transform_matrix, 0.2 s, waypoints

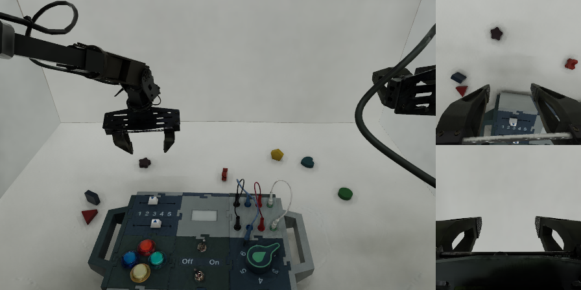R 301 -264 361, 96 13 -23, -14 99 -1, 67. L 407 170 139, 19 5 -98, 10 -99 -3, 67. Camera -109 29 564, 78 -2 -63, -3 -100 0
right matrix: -0.225 -0.137 0.965 0.301 -0.038 0.991 0.132 -0.264 -0.974 -0.007 -0.228 0.361; gripper: 0.067
left matrix: 0.977 0.097 0.191 0.407 0.089 -0.995 0.047 0.170 0.194 -0.029 -0.981 0.139; gripper: 0.067

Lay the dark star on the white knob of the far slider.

right matrix: -0.223 -0.137 0.965 0.301 -0.038 0.990 0.132 -0.264 -0.974 -0.007 -0.226 0.361
left matrix: 0.981 0.128 0.148 0.430 0.124 -0.992 0.034 0.182 0.151 -0.015 -0.988 0.119
